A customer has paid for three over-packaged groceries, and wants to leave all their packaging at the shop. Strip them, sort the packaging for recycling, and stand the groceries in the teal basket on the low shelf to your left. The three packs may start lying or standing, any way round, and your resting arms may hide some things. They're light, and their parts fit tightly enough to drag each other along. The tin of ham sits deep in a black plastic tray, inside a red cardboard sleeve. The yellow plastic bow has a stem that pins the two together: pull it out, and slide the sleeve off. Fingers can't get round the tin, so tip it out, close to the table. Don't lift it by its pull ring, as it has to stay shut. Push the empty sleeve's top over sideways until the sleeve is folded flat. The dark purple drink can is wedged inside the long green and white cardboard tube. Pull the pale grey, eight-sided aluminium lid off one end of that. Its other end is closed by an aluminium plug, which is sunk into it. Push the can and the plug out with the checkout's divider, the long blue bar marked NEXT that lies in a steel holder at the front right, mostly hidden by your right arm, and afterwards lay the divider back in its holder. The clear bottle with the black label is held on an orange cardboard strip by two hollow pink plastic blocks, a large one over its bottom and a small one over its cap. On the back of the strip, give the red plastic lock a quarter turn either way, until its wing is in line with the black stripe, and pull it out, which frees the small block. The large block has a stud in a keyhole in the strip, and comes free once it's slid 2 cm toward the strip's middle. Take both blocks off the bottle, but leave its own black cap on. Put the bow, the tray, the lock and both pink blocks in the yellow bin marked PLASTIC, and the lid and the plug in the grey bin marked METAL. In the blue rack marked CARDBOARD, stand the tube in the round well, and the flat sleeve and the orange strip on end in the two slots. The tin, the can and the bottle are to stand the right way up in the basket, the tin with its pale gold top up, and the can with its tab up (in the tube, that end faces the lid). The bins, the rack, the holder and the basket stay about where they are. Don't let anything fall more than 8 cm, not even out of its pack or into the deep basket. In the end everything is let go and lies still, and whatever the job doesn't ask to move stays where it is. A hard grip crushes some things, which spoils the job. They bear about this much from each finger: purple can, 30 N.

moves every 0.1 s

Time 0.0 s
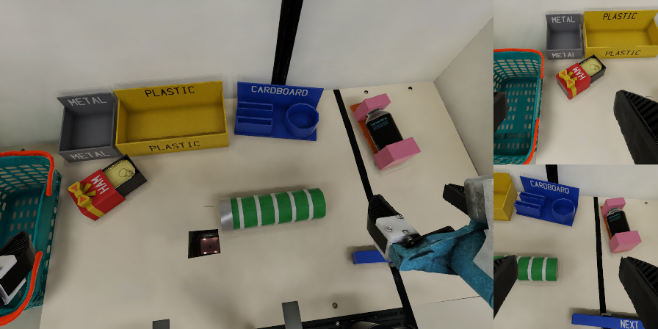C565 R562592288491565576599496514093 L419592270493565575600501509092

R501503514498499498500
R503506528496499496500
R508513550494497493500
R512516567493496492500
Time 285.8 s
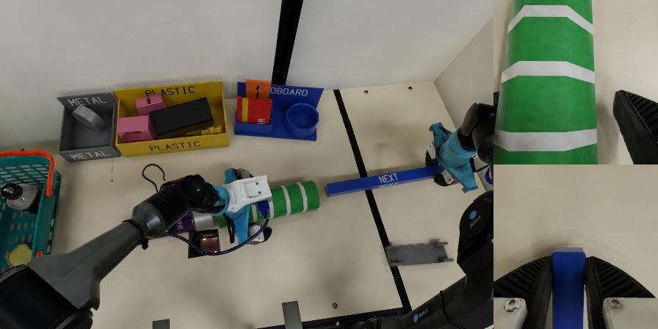C565 R626664327522597503520499402026 L514664303560580511519500402091

R505467496502501499490 L464436503499493496500
R507473490 L457436511494482493500
R509481485 L454440517490472491500
R510490480 L454447521487466488500
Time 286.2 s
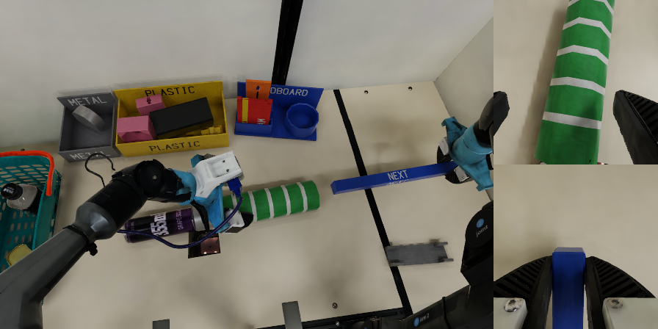C565 R627656325523597505519500402026 L499648307560578518539491408091

R509497475499501501490 L455452522486463487500
R508500474 L456456519486463486500
R508501474499501501490 L456458517486463485500
R508500474 L456460514487464485500
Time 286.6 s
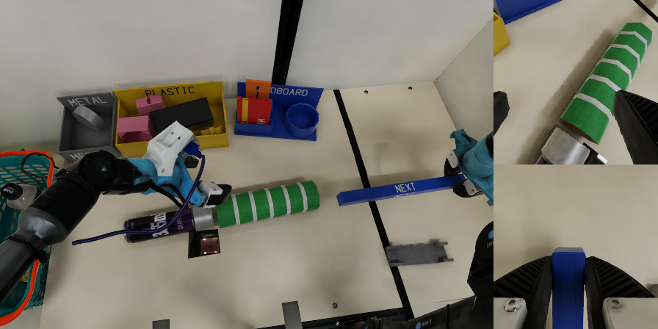C565 R629656316521598501518498402026 L484638314559574531571471436091

R508500475501502500490 L455462511487465485500
R508500476 L455465508487465484500
R508500476501502500490 L454468505486465483500
R508500476 L455473501486465483500
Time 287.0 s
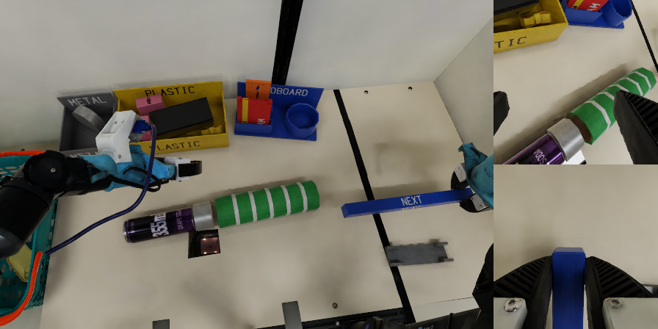C565 R631656307520598500515497401026 L468632317555572543584451476091

R507500476501502500490 L457475499485466483500
R507500476 L459481495485466482500
R507500476502502500490 L460485491484467482500
R507500477502502500490 L462492487483468483500
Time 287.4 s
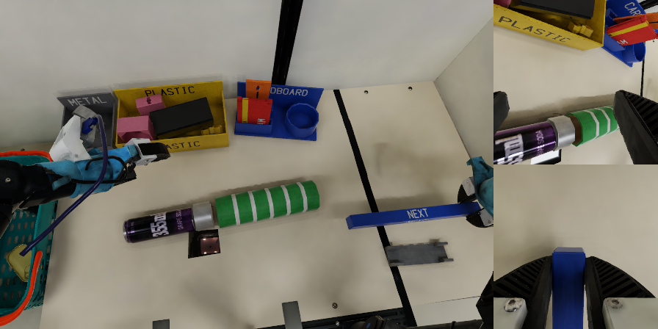C565 R633657299518598500513497401026 L454630315549573549574436520091

R507500477501503499490 L464497484482468483500
R507500478501503499490 L467503480481469483500
R507500478502502499490 L470508477480470483500
R508499478502502498490 L473511474479470483500
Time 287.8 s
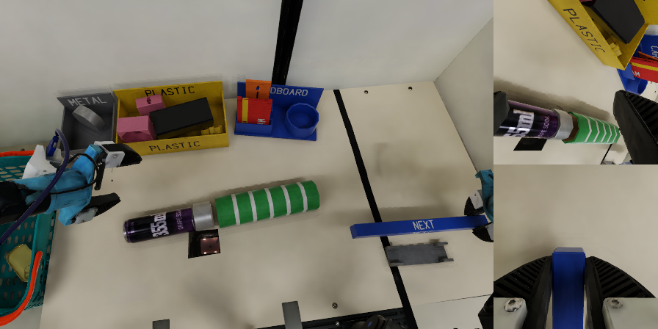C565 R634657293518598499510497401026 L444635309544576548552435555091

R507499479502502498490 L476513473479470484500
R507499480502502498490 L478516471479470484500
R507500480502501497490 L480517471479471485500
R508500481502501497490 L483518470478471485500
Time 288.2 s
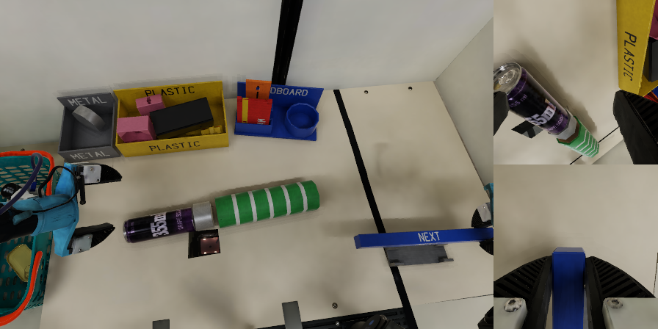C565 R636657285519598500507498400026 L435645298541582540512451586091

R508500482502501497490 L486519470478471486500
R509500485501501496490 L491517473480475487500
R509501487501501496490 L494515477483478488500
R509504490501501496490 L498510485488485491500
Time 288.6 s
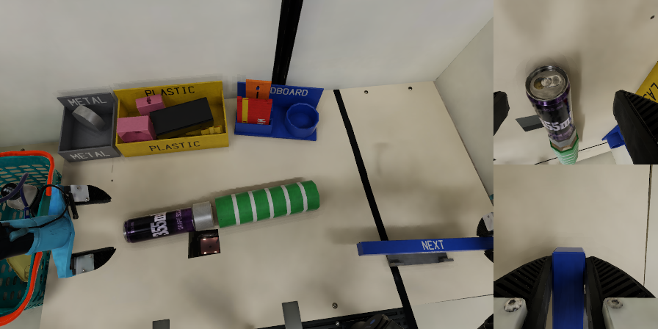C565 R638657281521598500505499400026 L432653289542585532481473595091

R509507491501500496490 L500507490491490493500
R508515494501500497490 L501501496495495496500
R506522496 L502496499498497497500
R505524497 L501494501
